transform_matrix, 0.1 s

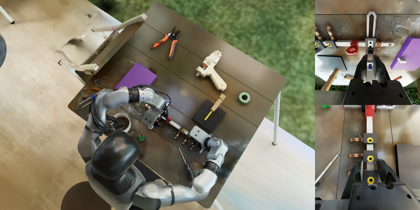R 317 -132 17, -2 64 -76, 100 4 0, 30. L 313 50 80, 12 1 -99, -4 100 1, 11. Camera 51 -151 1237, 23 19 -96, 61 -79 -1
right matrix: -0.029 0.999 -0.022 0.317 0.763 0.036 0.645 -0.132 0.645 0.002 -0.764 0.017; gripper: 0.030
left matrix: -0.992 -0.038 0.123 0.313 -0.036 0.999 0.014 0.050 -0.123 0.009 -0.992 0.080; gripper: 0.011

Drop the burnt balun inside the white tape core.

right matrix: -0.029 0.999 -0.021 0.317 0.764 0.036 0.645 -0.132 0.645 0.003 -0.764 0.017; gripper: 0.000
left matrix: -0.990 -0.039 0.137 0.314 -0.040 0.999 -0.006 0.046 -0.137 -0.012 -0.991 0.084; gripper: 0.000
